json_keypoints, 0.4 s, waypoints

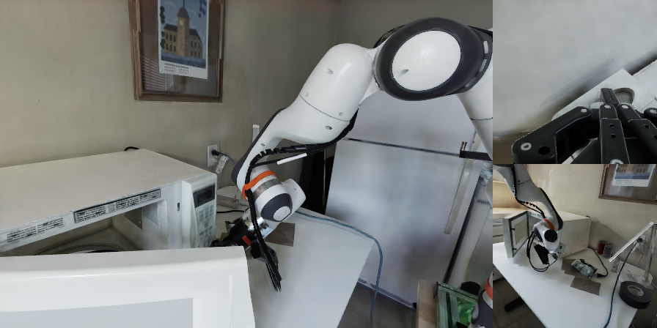R 621 158 45, 48 55 -68, -1 78 62, 0. Camera 197 563 522, 58 -77 -27, -79 -61 6
{"arm": {"points": [562.6, 92.1, 126.6, 620.6, 150.0, 38.4, 620.4, 165.6, 50.9]}}

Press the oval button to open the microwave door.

{"arm": {"points": [501.2, 101.9, 162.4, 561.6, 159.6, 75.7, 561.5, 175.2, 88.2]}}
